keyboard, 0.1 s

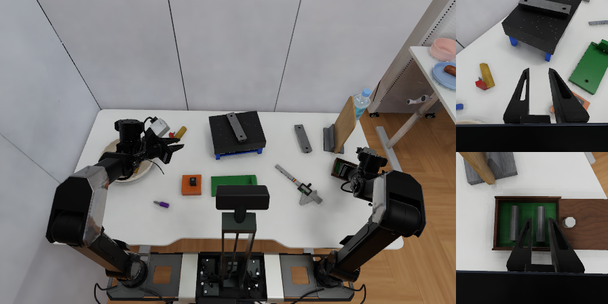R 480 817 465, 30 69 66, 91 0 -41, 23. L -158 685 491, 68 47 56, 63 1 -78, 27. Camera 853, 1 83 56, 100 -1 0

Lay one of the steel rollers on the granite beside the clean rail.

R> f3 x1 L> x1
